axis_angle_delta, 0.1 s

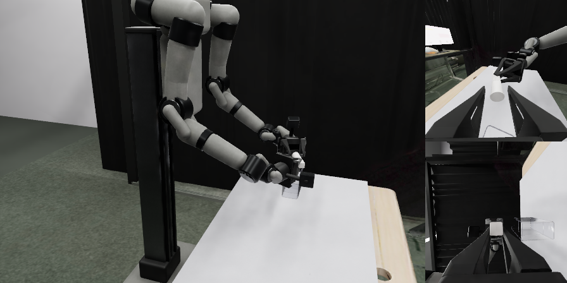R 449 -33 180, 45 89 0, -1 1 -100, 20. L 437 26 186, 30 -95 0, -95 -30 -1, 44. Base. Camera 521 -1133 644, -30 89 -34, 95 32 0

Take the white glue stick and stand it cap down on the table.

right position: 0.0 0.0 0.0; rotation: -0.72 0.69 0.01 0.1; gripper: 1.8
left position: 0.0 0.5 0.2; rotation: -0.99 0.04 0.17 0.7; gripper: 4.5
base: 0.0 0.0 0.0
